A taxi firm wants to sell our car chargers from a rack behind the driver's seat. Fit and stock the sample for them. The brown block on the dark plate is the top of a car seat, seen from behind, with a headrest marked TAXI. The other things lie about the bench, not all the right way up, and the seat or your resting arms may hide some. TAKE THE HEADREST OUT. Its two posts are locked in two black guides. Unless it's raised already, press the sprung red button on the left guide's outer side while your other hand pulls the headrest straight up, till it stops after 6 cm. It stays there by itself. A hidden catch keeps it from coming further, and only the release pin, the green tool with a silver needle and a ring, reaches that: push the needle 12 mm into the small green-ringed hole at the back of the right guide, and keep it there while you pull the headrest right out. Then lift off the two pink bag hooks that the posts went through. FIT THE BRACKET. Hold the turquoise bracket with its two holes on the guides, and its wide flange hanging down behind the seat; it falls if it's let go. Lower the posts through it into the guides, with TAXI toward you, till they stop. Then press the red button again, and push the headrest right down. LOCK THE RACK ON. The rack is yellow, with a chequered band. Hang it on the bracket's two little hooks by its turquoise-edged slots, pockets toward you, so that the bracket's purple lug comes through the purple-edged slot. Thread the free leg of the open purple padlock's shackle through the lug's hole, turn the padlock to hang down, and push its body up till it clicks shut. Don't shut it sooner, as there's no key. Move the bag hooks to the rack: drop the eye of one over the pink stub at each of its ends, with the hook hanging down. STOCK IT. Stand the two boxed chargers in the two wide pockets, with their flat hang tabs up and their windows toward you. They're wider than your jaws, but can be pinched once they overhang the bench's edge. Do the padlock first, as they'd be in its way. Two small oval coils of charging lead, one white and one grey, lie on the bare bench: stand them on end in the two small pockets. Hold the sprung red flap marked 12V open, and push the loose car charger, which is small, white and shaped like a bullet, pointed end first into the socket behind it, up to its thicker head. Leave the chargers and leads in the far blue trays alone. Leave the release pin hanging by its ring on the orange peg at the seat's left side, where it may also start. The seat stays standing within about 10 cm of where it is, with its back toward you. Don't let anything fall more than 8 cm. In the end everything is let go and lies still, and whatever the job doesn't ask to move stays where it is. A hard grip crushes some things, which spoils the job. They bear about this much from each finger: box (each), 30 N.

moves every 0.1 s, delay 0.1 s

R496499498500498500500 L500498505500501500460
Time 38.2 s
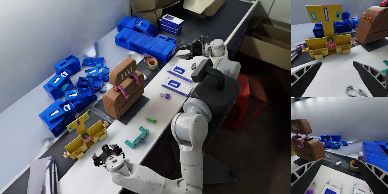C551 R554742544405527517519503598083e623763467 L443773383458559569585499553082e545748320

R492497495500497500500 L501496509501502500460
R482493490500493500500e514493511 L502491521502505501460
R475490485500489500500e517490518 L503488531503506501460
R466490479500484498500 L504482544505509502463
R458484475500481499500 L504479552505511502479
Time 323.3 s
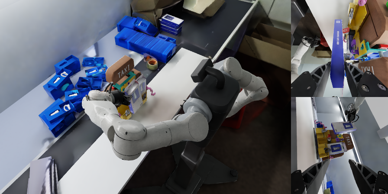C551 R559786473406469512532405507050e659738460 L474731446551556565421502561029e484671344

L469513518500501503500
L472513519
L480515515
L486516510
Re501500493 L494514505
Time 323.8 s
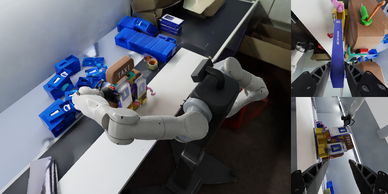C551 R559786473406469512532406507050e659739459 L463739453550557565421500562029e479674357

Re501500492 L498511502
L499505501
L500502501
hold
hold
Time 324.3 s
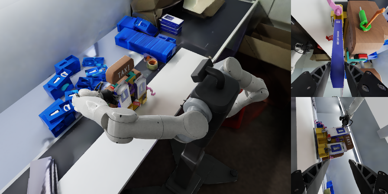C551 R559786473406469512532406507050e659739458 L462741454550557565421500562029e478676359

hold
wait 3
L500502500
L500504500
L500506500
L500506500
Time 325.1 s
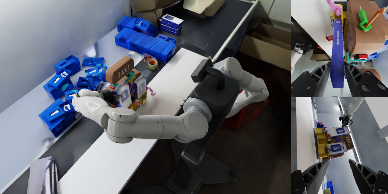C551 R559786473406469512532406507050e659739458 L462743454550557565421499562029e478676359

L500506499
L500504499
L500504499
L500505500
L500506500499500500500
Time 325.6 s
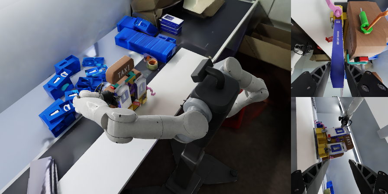C551 R559786473406469512532406507050e659739458 L463745454550557565421499562029e477677360

L499506500
L499505499
L499505498
L498505498
L498505498499500501500
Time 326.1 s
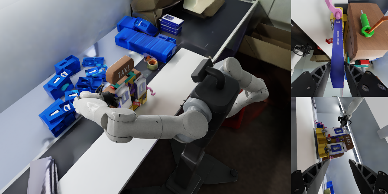C551 R559786473406469512532406507050e659739458 L462747454550558564422500562029e477678361

L500504500
L502503502498500501500
L502504502
L501503502498500501500
L501504502
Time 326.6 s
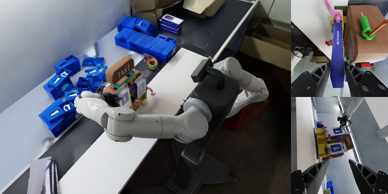C551 R559786473406469512532406507050e659739458 L463749454549560563422500562029e477677362

L502504502498500502500
L502504502
L502502502
L501504501499500501500
L501505501
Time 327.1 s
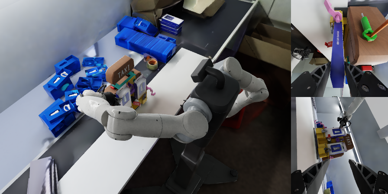C551 R559786473406469512532406507050e659739458 L463751456548563562422499562029e477677363

L501505501
L501505500499500500500
L501506500
L501506500499500501500
L501506500
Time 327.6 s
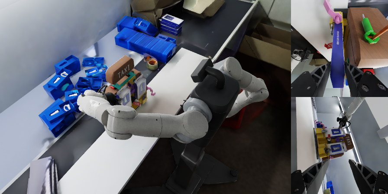C551 R559786473406469512532406507050e659739458 L464754456547564561422499562029e477677364

L501504501
L500505501
L500506500499500500500
L500506500
L500505500
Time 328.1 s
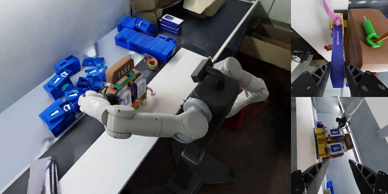C551 R559786473406469512532406507050e659739458 L464756456547564560422499562029e476678365

L500505499
L500506499
L500506499
L499506499
L499506499
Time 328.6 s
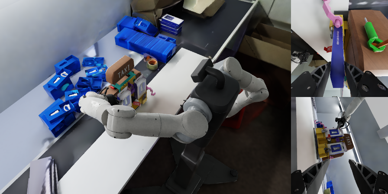C551 R559786473406469512532406507050e659739458 L464758456547564560422499562029e476679365

L500506500
L500506500
L500504499
L500504499
L499505499
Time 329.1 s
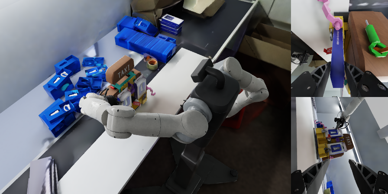C551 R559786473406469512532406507050e659739458 L464761457547564560422499562029e476680366

L499504499
hold
hold
hold
L500500500500500500514
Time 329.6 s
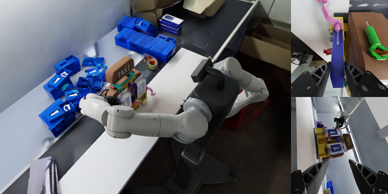C551 R559786473406469512532406507050e659739458 L464761456547565560422500562029e476681366

L500500500500500500514
L500500500500500500509
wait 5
L499498498
L497495496
L491487488
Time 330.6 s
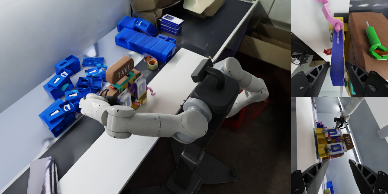C551 R559786473406469512532406507050e659739458 L464761456548565560422500563041e476680365

L485480482
L484479481500498501500
L487481482
L494480476500495500500
L499479471500491500500
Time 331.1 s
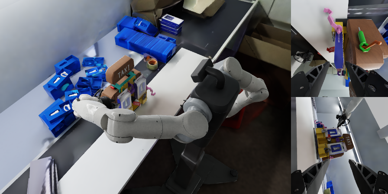C551 R559786473406469512532406507050e659739458 L458751445545565561420500559041e479677354

L508478467500487500500
L515478465500485500500
L517481470501487499500e531514437
L516484478502490499500e528525448
L510489487502493500500
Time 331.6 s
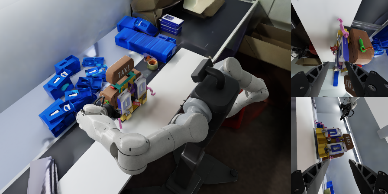C551 R559786473406469512532406507050e659739458 L462742428529565570407500538041e490678329

L507492493501496501500
L503496497
L501498500
hold
hold
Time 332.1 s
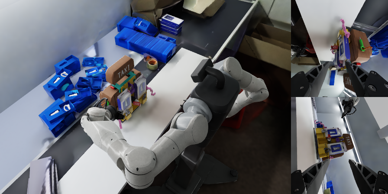C551 R559786473406469512532406507050e659739458 L464741426526565571406500535041e495683321

hold
hold
hold
hold
hold
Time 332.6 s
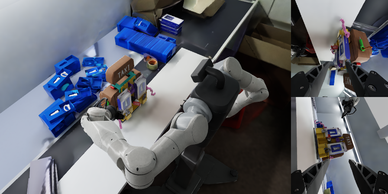C551 R559786473406469512532406507050e659739458 L464741426526565571406499535041e495683321

hold
hold
hold
hold
hold
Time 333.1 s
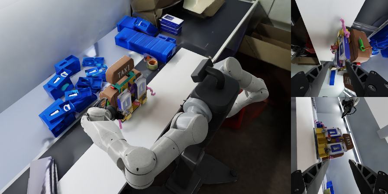C551 R559786473406469512532406507050e659739458 L464741426526565571406499535041e495683321

done
